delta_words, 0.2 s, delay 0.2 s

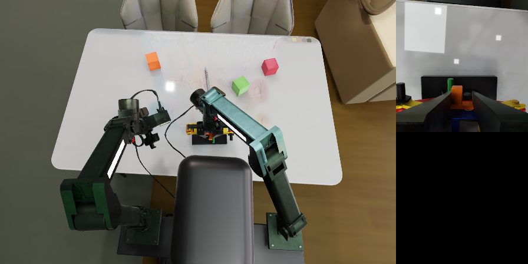R 38 843 285, 0 98 -18, -100 -1 -2, 27. L -190 796 312, 20 91 37, -39 -27 88, 60. Camera 949, -1 94 34, 100 1 0

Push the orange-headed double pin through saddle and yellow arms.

R right 5 up 12 away 3 tipright 1 open 2 L right 0 tipaway 0
